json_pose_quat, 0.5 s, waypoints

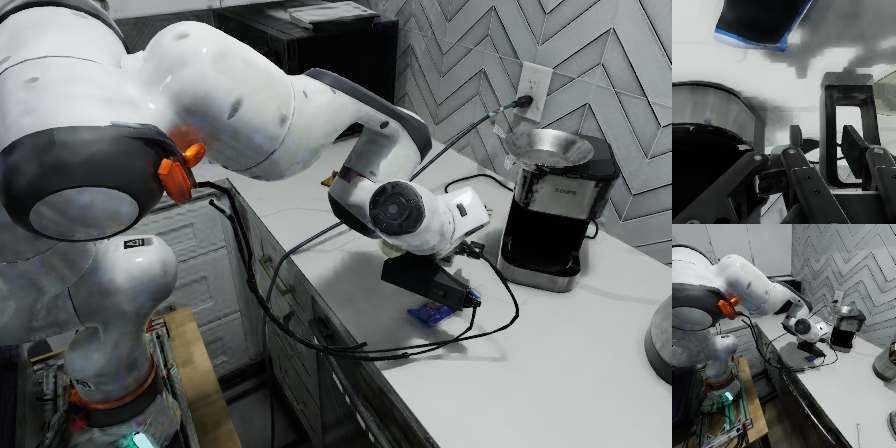R 611 -67 71, 67 33 -67, -46 89 -2, 35. Camera 112 -554 602, 37 73 -58, 88 -47 -2
{"arm": {"position": [0.611, -0.067, 0.071], "rotation": [0.398, -0.221, 0.886, 0.088], "gripper": 0.035}}

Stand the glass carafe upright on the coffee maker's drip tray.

{"arm": {"position": [0.634, -0.045, 0.051], "rotation": [0.409, -0.217, 0.881, 0.099]}}
